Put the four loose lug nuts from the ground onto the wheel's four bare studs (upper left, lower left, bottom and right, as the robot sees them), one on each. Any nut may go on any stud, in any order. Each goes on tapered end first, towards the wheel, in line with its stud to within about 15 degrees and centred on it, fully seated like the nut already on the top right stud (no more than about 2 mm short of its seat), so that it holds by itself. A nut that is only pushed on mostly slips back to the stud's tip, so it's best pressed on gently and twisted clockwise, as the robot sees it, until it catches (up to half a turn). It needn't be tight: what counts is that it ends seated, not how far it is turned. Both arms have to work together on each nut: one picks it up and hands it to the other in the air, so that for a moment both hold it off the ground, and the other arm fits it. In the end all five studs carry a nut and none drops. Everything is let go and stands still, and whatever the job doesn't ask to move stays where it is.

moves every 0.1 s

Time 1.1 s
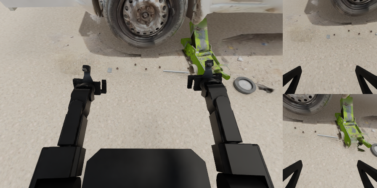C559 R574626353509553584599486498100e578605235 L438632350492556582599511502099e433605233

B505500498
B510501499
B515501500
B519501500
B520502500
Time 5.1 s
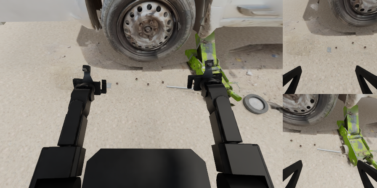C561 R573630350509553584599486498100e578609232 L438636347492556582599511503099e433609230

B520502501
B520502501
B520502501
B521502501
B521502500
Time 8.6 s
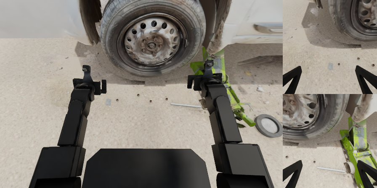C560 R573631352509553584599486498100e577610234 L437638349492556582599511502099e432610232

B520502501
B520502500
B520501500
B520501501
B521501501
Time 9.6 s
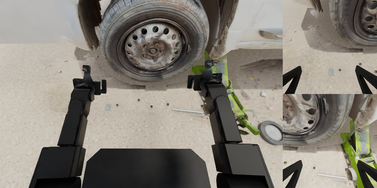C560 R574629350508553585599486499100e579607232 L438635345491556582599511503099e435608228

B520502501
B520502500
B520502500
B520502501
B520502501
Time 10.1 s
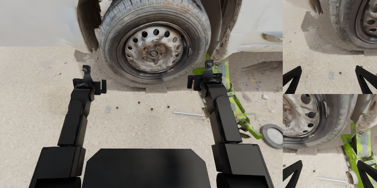C560 R571629350510553584599486498100e575608232 L435635347492556582599511502099e430608230

B521502501
B521502501
B521502501
B521502500
B520502500
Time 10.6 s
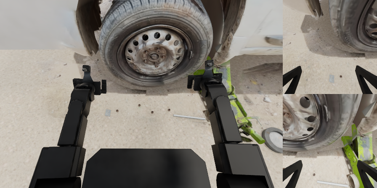C560 R576629352509553584599486498100e581607234 L441635349492556582599511502099e436608232

B520502501
B520501501
B520501501
B520501501
B520502501
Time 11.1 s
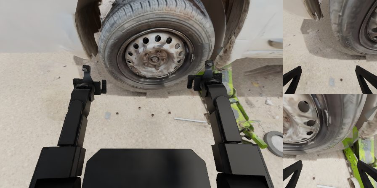C560 R575628350509553584599486499100e580607232 L440634346491556582599511503099e436607229

B520502501
B520502501
B520502501
B521502500
B521502500
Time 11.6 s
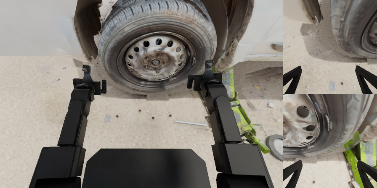C560 R577632354509553584599486499100e582611236 L442638350491556582599511503099e438611233

B521502501
B520502501
B520502501
B520502501
B520502501
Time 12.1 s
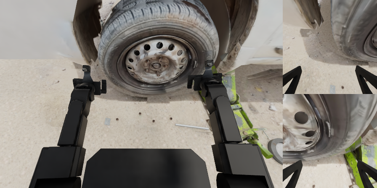C560 R572623350509553584599486498100e576602232 L437630347492556582599511502099e432602230

B520502501
B515501500
B510501500
B506501500
hold
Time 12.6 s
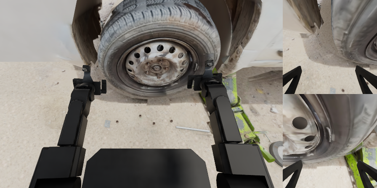C560 R574626352510553584599486498100e578605234 L439632349492556582599511502099e434605232

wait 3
R500508500e500507500 L500508500e500507500
R500515500e500514500 L500515500e500514500
R500522500e500521500 L500521500e500521500
R500527500e500526500 L500526500e500526500
R500531500e500531500 L500530500e500531500
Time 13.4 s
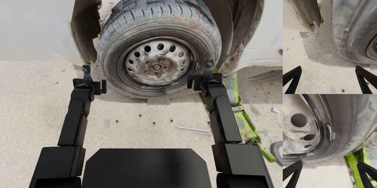C560 R575628348509553584599486498100e579607230 L439634344492556582599511502099e435607228

R500535500e500535500 L500534500e500535500
R501538500e500538500 L500538500e500538500
R501542499e501542500 L500541499e499542500
R500543498e501546500 L500541499e499546500
R500542499e501550500 L501541499e499550500
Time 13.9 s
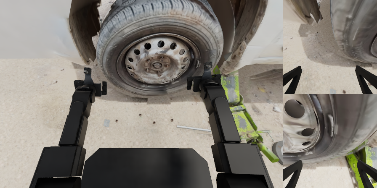C560 R573631353510552585599485498100e576607234 L437638350492556583599512501099e432607233

R499542499e501554501 L501541499e499554500
R499543499e502558500 L501541499e498558500
R498543498e503562500 L501540500e497562500
R499543498e504565500 L501540500e496565500
R499535499e504562500 L500532501e495562500
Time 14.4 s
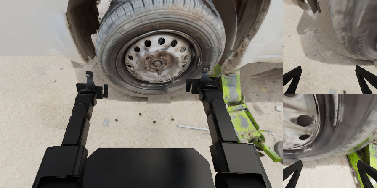C559 R574634351509552585599485499100e577605233 L438641347492556582599512502099e434605231

R499528499e505559501 L500524502e494559500
R498530499e505563500 L500525503e494563500
R498527500e505560500 L500524503e494560500
R498531500e505564501 L500528502e494564500
R498528500e505561500 L501524503e494561500
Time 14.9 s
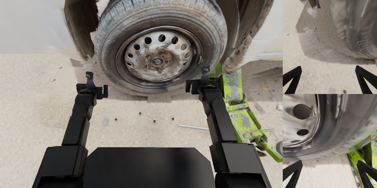C560 R573635353508552585599485500100e576605235 L436642348491557582599512503099e434606231

R498532500e505565500 L501528502e494565500
R498529500e505562500 L501525503e494562500
R498527499e506559500 L501522502e494559500
R498530499e506563500 L501526502e493563500
R498527500e506560500 L501524503e493560500
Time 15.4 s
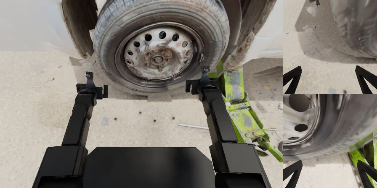C560 R572634352509553585599485499100e575604234 L436641347491557582599512502099e433605231

R498531500e506564500 L501528502e494564500
R498528500e506561500 L501524503e493561500
R498532499e506565500 L501528502e493565500
R498528500e506562500 L501525503e493562500
R498525500e506559500 L501522502e493559500
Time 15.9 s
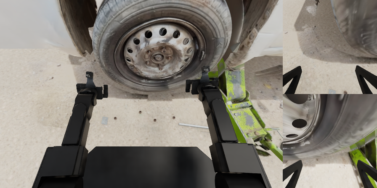C560 R576637350509553584599485499100e579607232 L440644346492557582599512502099e437607230

R498529500e506563500 L501526502e493563500
R498527500e506560500 L501524503e493560500
R498531499e506564500 L501528502e493564500
R498528500e506561500 L501524503e494561500
R498532500e506565500 L501528502e493565500
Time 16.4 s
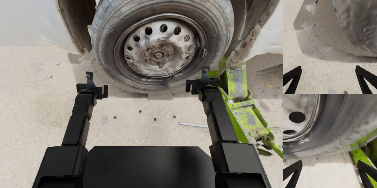C560 R574637346510552585599485498100e576607228 L437644342492557582599512501099e434608226

R498528500e506562500 L501525503e493562500
R498526499e506559500 L501522502e493559500
R498529499e506563500 L501526502e493563500
R498526500e506560500 L501524503e493560500
R498531500e506564501 L501528502e493564500
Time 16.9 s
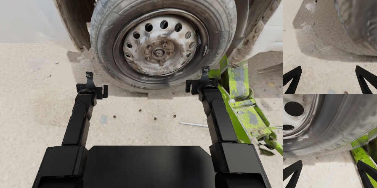C561 R576636349508553584599485500100e580607231 L439644343491557582599512503099e438607227

R498527501e506561501 L501524503e494561500
R498531500e506565501 L501528502e493565500
R498528500e506562500 L501525503e493562500
R498526499e506559500 L501522502e493559500
R498529499e506563500 L501525503e493563500
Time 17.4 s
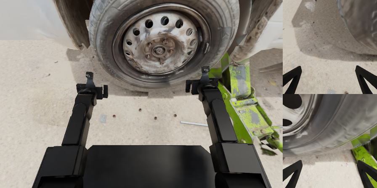C559 R577635354511553584599485497100e578605236 L441642352493557582599512500099e436605236

R498527500e506560500 L501524503e493560500
R498531500e506564501 L501528502e494564500
R498527500e506561501 L501524503e494561500
R498531500e506565500 L501528502e493565500
R498528500e506562501 L501525502e493562500
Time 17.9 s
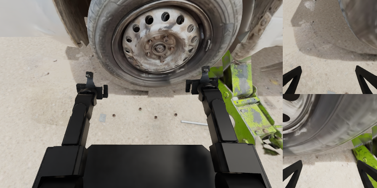C560 R573633351509552585599485499100e576603233 L437640347492557582599512502099e434604231

R498525500e506559500 L501522502e493559500
R498523500e506557500 L502520502e493557500
R498521500e506555500 L501519502e494555500
R498520500e506553500 L501518503e493553500
R498519501e506551501 L501518502e494551500
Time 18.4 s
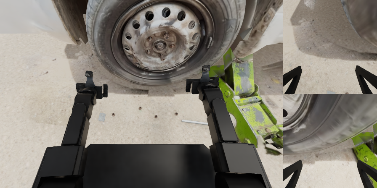C559 R577641349511553584599485497100e578612231 L440648347493557582599512501099e435613231

R499520501e506549501 L501519502e494549500
R500520501e506547501 L501518502e494547500
R500520500e505545500 L500519501e494545500
R499520500e505543500 L500519501e494543500
R499519501e505541501 L500519501e494541500
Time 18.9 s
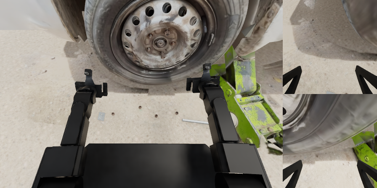C560 R575635349509553584599485499100e578609231 L439642344491557582599511503099e436610228

R500520500e504539501 L501520501e495539500
R499520501e504537501 L502520501e496537500
R500520501e504535501 L502520500e496535500
R500520500e504533501 L502520500e496533500
R500519500e504531500 L502520500e496531500
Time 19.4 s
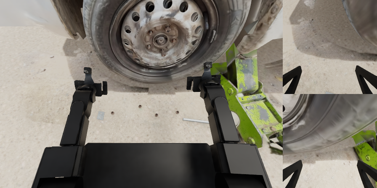C561 R572631348509553584599486498100e576608230 L437638344492557582599510503099e433608228

R500519501e504529501 L501520500e496529500
R501519501e504527501 L500520500e496527500
R501518501e504524500 L499519500e496524500
R502517501e504521500 L499518500e497522500
R501516500e503519500 L499516500e497519500
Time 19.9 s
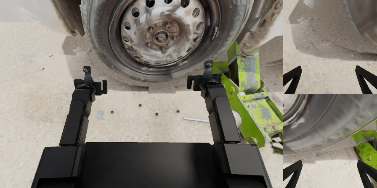C560 R576629350509553584599486498100e580607232 L441636346492557582599510503099e437608229

R501514500e503516500 L499514500e498516500
R501511500e503513500 L499512500e497513500
R501508500e503510500 L499509500e497510500
R501505500 L499507499
R501503500 L499504499
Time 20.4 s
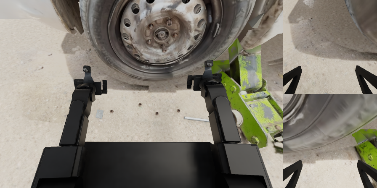C560 R576627353509553585599486498100e580605235 L441633349491556582599510503099e438606232

R501502500
R501502500
hold
hold
hold
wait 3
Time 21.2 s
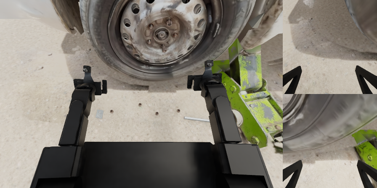C560 R576626353509552585599485498100e581605235 L441633349491556582599510503099e437605232

hold
hold
R500503499499499500460
R499505498498498499460
R498514492493492498465
R495523487489486496485
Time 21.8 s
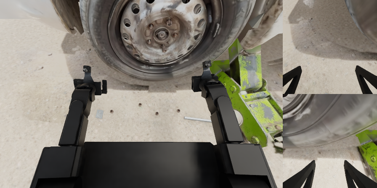C560 R574628352504556583599485505052e583604235 L441633349492556582599511503099e437605232

R498532480485482494500
R496540475482479493500
R495544473481478492500
R495543474480478493500
R495540478481478493500
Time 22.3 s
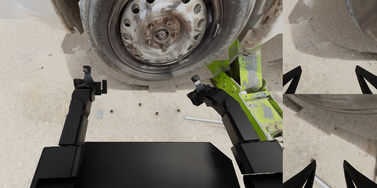C560 R570648338481581555583483553049e598598238 L441633349492556582599511503099e437605232

R496534484483478493500
R496533485482478493500
R496536482482478493500
R496535485484482494500
R497533488486485494500
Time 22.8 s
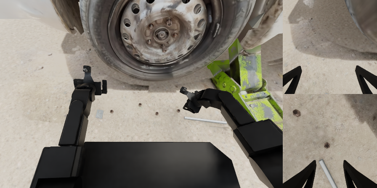C560 R566663329475594523556495582049e603592251 L441633349492556582599511503099e437605232

R496530495492491496500
R493527501496496499500
R489522501497499500500
R485518502
R485509504
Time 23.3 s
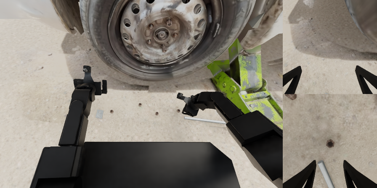C560 R567676326478597512549500587049e601590260 L441633349492556582599511503099e437605232

R489503504
R490499505
R490499506
R489499506
R491499504
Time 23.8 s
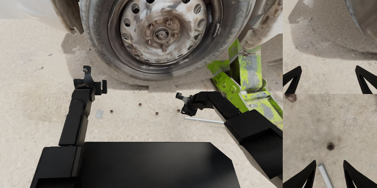C560 R566676327478597512549500587049e600590261 L441633349492556582599510503099e437605232

R495500502
hold
hold
hold
R499502500500498500500 L500501500500500500460
R499503500500497500500 L500501500500500500460
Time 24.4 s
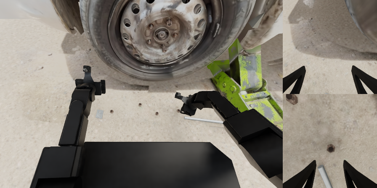C560 R565676328478597512548500588049e599590263 L441633349492556582599511503074e437605232

R498507502500492500500 L500501500500500500466
R498512503500487500500 L500501500500500500486
R499515504499485500500
R499516503499483499500
R501517500498486498500
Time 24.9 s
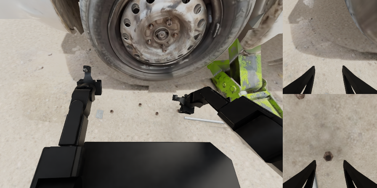C560 R562681330474596509526498596049e595585274 L441633349492556582599510503050e437605232

R501516498497490499500
R503514496498495498500
R504512496
R502511495
R501510497
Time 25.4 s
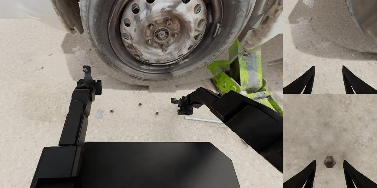C560 R562687330474596505517500599049e588582282 L441633349492556582599510503050e437605232

R499506500
R501504500
R502503499
R503503498
R501502499
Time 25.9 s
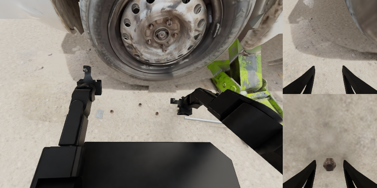C560 R562688330474597505517500598049e586582283 L441633349492556582599510503050e437605232

hold
R500500500500499501460
R500500500500499501460
R501501500500500500474
R501501500500500500490
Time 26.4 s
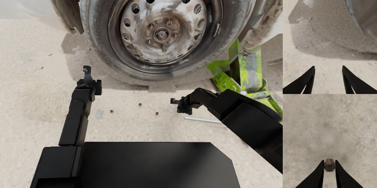C560 R561688330474596505517500599020e586582284 L441633349492556582599510503050e437605232

R500497500500500500490 L504498498501502499500
R500492500500500500490 L508496497503505498500
R498473499499501502490 L517490490506512494500
R501458498499503503490 L523485484509517492500
R498447498497507508490 L526480480511520492500
